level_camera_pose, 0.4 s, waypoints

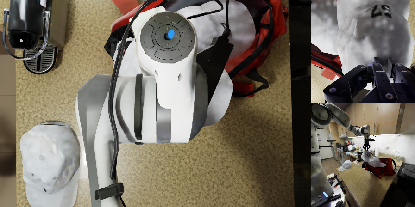R 15 813 88, 0 100 -2, -40 -2 -92, 17. Camera 1155, 0 100 3, 100 0 0
R504703272500600498460498408017

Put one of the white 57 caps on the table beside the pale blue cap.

R486708245500600501420500440000
